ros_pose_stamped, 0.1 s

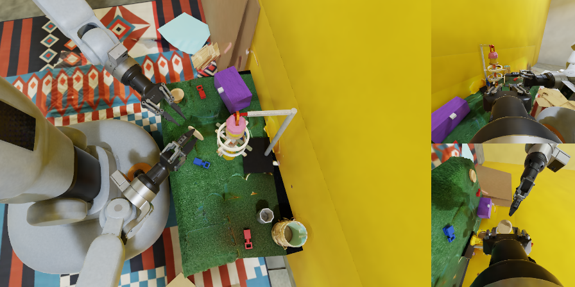R 411 25 190, 78 63 0, -6 7 100, 56. L 382 74 208, 60 -73 -34, -78 -63 -1, 25. Camera 422 -247 848, 7 34 -94, 98 -19 0
right_pose: {position: {x: 0.4109, y: 0.0255, z: 0.1897}, orientation: {x: 0.278, y: 0.650, z: 0.624, w: 0.333}}
right_gripper: {position: 0.0557}
left_pose: {position: {x: 0.3816, y: 0.0741, z: 0.2076}, orientation: {x: 0.739, y: -0.355, z: 0.519, w: 0.242}}
left_gripper: {position: 0.0247}

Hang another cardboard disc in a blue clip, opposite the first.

right_pose: {position: {x: 0.4109, y: 0.0255, z: 0.1897}, orientation: {x: 0.278, y: 0.650, z: 0.624, w: 0.334}}
right_gripper: {position: 0.0484}
left_pose: {position: {x: 0.3882, y: 0.0667, z: 0.2024}, orientation: {x: 0.738, y: -0.353, z: 0.520, w: 0.243}}
left_gripper: {position: 0.0197}
